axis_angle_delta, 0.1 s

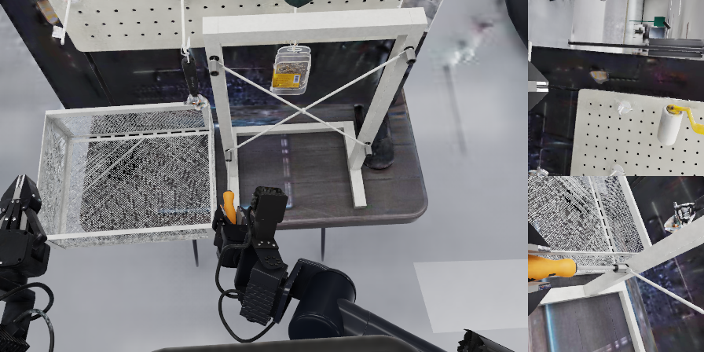R 406 52 145, 76 27 -59, 4 -93 -37, 28. L 389 325 340, 100 1 -9, 2 -100 9, 0. Camera 137 0 925, 41 -1 -91, -3 -100 0

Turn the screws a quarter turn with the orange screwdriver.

right position: 0.1 0.0 -0.1; rotation: 1.00 0.01 0.00 7.9; gripper: 0.0
left position: 0.0 0.0 0.0; rotation: 0.07 0.98 0.21 0.1
